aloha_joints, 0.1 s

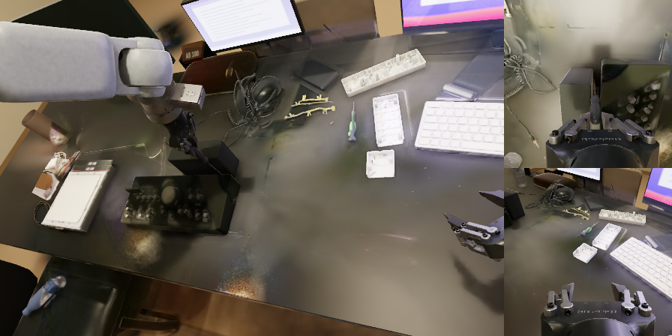R joints -37 -7 -35 125 69 -8 -4, 397 -256 158, 61 48 -64, 62 -79 0, 61. L joints -60 -74 138 -90 -65 29 42, 513 312 164, 6 29 -96, -100 -3 -7, 19. Camera 146 -206 710, 44 48 -76, 23 -88 -41
[-1.040, -1.289, 2.408, -1.563, -1.131, 0.499, 0.728, 0.19, -0.654, -0.119, -0.618, 2.180, 1.196, -0.131, -0.069, 0.60]

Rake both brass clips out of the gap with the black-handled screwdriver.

[-1.032, -1.319, 2.377, -1.570, -1.156, 0.529, 0.728, 0.00, -0.654, -0.119, -0.618, 2.180, 1.196, -0.131, -0.069, 0.60]
